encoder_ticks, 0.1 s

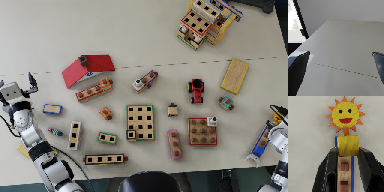R joints -1 -67 -30 19 91 69 -35, 217 -441 49, 39 -32 -86, -64 -77 0, 24. L joints -40 40 22 48 -15 6 -14, 433 406 119, 95 29 -14, 28 -96 -5, 83. Camera 69 12 950, 31 -2 -95, -8 -100 0
2037,1287,1707,2265,3082,2835,1649,24,1590,2505,2298,2595,1872,2114,1886,83

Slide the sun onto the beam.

2036,1299,1693,2261,3098,2833,1619,9,1590,2505,2298,2595,1872,2114,1886,83
